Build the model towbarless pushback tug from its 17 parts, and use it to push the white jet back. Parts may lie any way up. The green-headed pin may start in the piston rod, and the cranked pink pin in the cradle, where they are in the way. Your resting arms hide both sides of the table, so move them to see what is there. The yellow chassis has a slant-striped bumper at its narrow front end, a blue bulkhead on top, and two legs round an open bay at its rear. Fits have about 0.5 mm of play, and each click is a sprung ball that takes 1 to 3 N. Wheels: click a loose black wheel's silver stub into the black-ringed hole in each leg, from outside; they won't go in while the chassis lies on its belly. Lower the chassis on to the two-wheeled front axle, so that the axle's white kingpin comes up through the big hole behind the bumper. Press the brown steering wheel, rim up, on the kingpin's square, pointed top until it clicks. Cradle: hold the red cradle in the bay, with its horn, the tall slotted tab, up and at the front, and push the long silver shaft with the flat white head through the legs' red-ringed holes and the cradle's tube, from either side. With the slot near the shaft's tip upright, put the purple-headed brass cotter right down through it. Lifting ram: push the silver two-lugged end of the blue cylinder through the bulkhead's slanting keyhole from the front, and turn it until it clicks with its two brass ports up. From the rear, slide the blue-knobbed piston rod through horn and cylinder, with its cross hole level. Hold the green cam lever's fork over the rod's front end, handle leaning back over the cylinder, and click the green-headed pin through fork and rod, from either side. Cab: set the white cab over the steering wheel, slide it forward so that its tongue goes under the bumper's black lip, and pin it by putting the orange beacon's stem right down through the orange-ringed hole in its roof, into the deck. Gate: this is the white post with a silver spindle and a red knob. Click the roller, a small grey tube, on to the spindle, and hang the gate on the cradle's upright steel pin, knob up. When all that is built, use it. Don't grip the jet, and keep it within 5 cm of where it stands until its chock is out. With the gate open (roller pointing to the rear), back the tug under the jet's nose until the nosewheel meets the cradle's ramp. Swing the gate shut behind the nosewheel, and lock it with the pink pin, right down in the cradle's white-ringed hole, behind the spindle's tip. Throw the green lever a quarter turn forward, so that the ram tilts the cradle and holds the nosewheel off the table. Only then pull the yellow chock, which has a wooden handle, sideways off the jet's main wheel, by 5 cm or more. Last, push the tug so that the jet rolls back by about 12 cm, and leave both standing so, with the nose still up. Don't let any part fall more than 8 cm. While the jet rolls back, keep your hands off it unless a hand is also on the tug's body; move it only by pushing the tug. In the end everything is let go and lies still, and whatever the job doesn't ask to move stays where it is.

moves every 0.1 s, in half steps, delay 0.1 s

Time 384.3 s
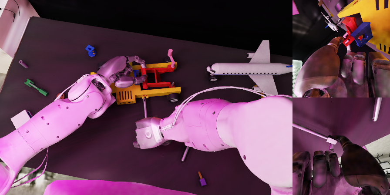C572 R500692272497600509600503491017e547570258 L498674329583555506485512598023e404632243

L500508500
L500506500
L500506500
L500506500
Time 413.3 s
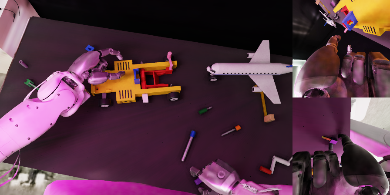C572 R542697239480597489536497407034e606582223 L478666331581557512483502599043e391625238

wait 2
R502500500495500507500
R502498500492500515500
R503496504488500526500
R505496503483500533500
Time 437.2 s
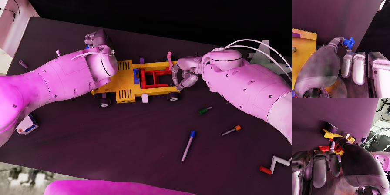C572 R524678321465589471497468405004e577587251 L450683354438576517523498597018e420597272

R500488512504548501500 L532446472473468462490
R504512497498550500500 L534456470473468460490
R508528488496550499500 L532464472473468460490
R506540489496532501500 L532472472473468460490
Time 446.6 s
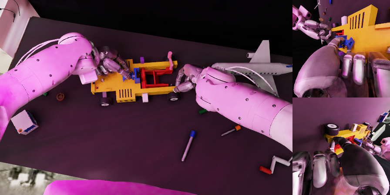C572 R525687320457589485461466415004e579590250 L484683329564558450483574565018e412603268

hold
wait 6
L502500500
L506498499
L506498501500502502490
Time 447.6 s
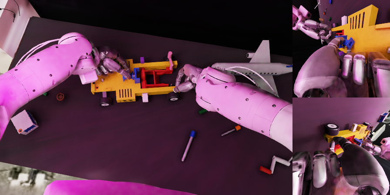C572 R525687320457589485461466415004e579590250 L485683329565558451483574565018e413603268

L506498501
L506500499
L506500499502502502490
L504500499
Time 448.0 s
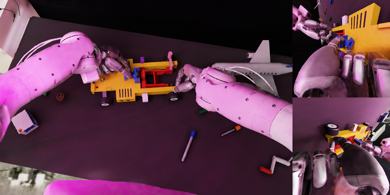C572 R526687320457589485461466415004e579590250 L486683329563560450483573566018e413603268

L500500500
hold
R500500498
hold
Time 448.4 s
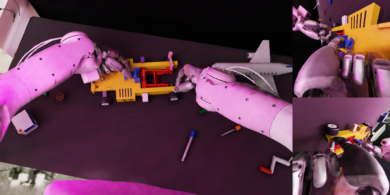C572 R526687320457589485461466415004e579590250 L486683330563560450483573566018e413602268

L502500500509500503490
L502500500519500503490
L500498498529502505490
L500498498537502506490
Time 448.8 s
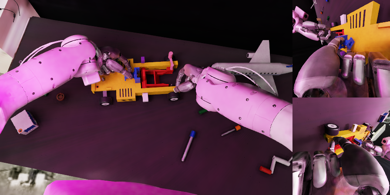C572 R526687320457589485460466415004e579590250 L486683329561568459481563576018e409602267

L500498498541502505490
R498502498 L500498498541502503490
L499498496541502503490
L499500496543500503490
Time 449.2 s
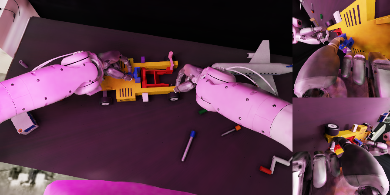C572 R526687320457589485460466415004e579590250 L486682330558579482481535592018e403600264

L499502496541500501490
L499504496539502502490
L501502496529502503490e500498502
L501502496519500503490e505494503
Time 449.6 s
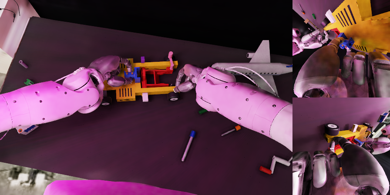C572 R526687320457589485461466415004e579590250 L486683329557582504481508598018e401601263

L502500500508500501490
hold
hold
hold
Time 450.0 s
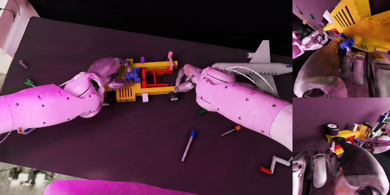C572 R526687320457589485461466415004e579590250 L486682329556582507480504598018e401601263

R500502498
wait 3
L502500498500502500526
L502500498500502500526
L500500500500500500520
R497502496
R495500497
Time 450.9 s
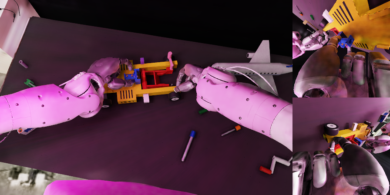C572 R526687321457589485460466415004e579590250 L486683329556582507481504598038e401600263

R495500497
R495500497
L496490499
L489482498
L477470498
L469464497
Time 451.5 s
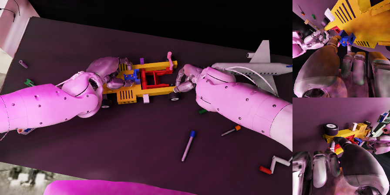C572 R526687320457589485461466415004e579590250 L484679328557582507482505598039e399599262

R500502500 L474470500
L482480501
L490492502
R500502498 L494500503
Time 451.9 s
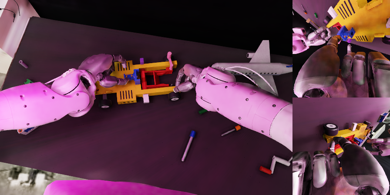C572 R525687320457589485461466415004e579590250 L481674328557582507482504598039e395595260

L496502503
L496502501
L496502501
hold
R500504498
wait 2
R502502498
R502500498
R502482498 L479494493503510508500
R500464498 L458488489507518515500
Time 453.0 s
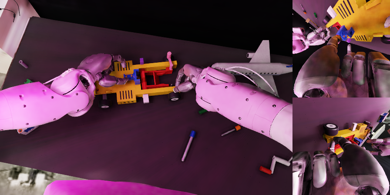C572 R525686320457589484461465415004e581588249 L479674327555584506484503599039e393594259

R506432489506484499510 L431492485510530525505
R514410473510468498510 L409500479511540531505
R522424464514456498512 L401506478512542533505
R525448453516448497508 L401510478514542534500
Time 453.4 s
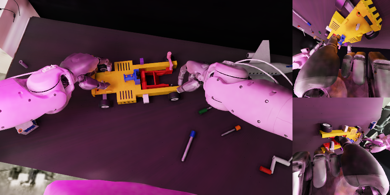C572 R528671314462590481480472406015e587579245 L461674322536593500512495599044e386588253

R524468447516444497509 L401516478514542534500
R524482449516444497507 L403518478512542533500
R524496449515446495508 L405522475512542533500
R524504449515446495506 L403526476512542535500
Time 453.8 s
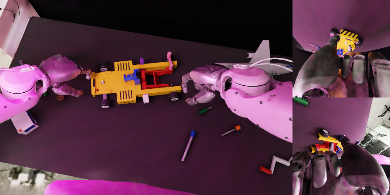C572 R532667302474594478521483404026e592573239 L440679317511599502545493589045e380584247

R522514448516444497508 L405530477512540533500
R522522448516444497506 L409534479513540530500
R522538448515444495505 L435530485510528523500
R522548448515444495500 L460526490504518513500
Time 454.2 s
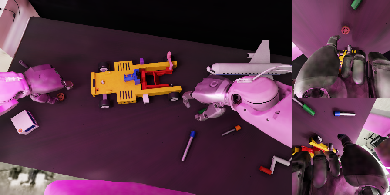C572 R537673291486597481559493420034e594573237 L422686312490599510568499573045e378583244

R520566450514448498500 L483514495501510506500
R519580454514452498500 L498504498
R513568467508468499500
R505548483504484499500
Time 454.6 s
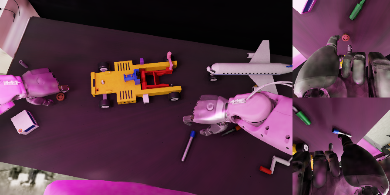C572 R541687281493599486582498443035e593578240 L419688312488599511571500571045e378583244

R501524494502494500500
R500506500
hold
hold
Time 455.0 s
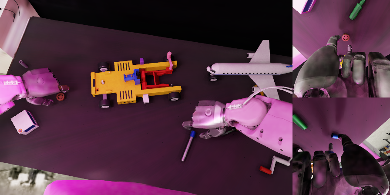C572 R541691280494599487583498445035e591581241 L419688312488599511571500570045e378584244

hold
R498506498 L500510500
R497516494498498502500 L500520500
R496526490498498502496 L500530500
R494532491 L500538502502500500500
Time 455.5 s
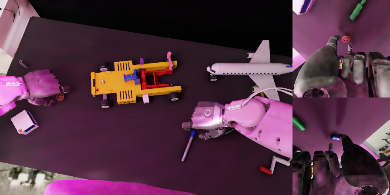C572 R541694279493599486584498446035e591583242 L419692312488599511571500570045e379585246

R495524493500500500495 L500530502502500500495
R497516496 L500518500500498500495
R500510498500498500487e488500510 L500508500500498500487
R497506496500498500489e488496510 L502502500500500500489
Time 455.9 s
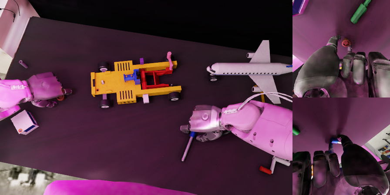C572 R540698278493599486584498446022e589586243 L419697312488599512571500571034e381587248

R498502500500500500480 L500500500500500500468
R500500500500500500484 L500500500500500500472
R500500500500500500488 L500500500500500500477
R500500500500500500488 L500500500500500500477
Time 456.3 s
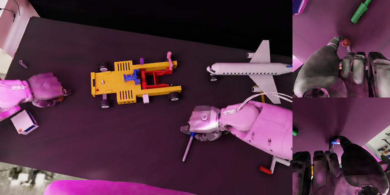C572 R540698278493599486584498446014e588585244 L419697312488599512571500571026e381587248

R500500500500500500488 L500500500500500500477
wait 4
R498480511500506500490 L509480503
R496460523500512500490 L517460505500498500490
R490440548502526502490 L537440512500494502490
R485428569502538502490 L554428517500492502490
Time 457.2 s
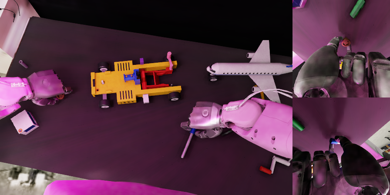C572 R538691283491599487578499437014e589581243 L424689312487599511570501572026e380584247

R483432582500546502490 L569430523502490502490
R482440586500548502490 L573440524502488502490
R480448588500550502490 L582450527502490502490
R479454593500552502490 L588458528500490502490
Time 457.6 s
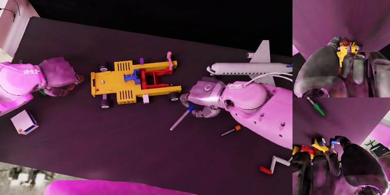C572 R535677302485599492550500414014e589576243 L439676318486598511563500577026e383580250

R479466595500552502490 L592476527500488502490
R477474595501552504490 L594492527500488502490
R477490591501552504490 L570518519500492502490
R478504587500550502490 L544536511500496502490
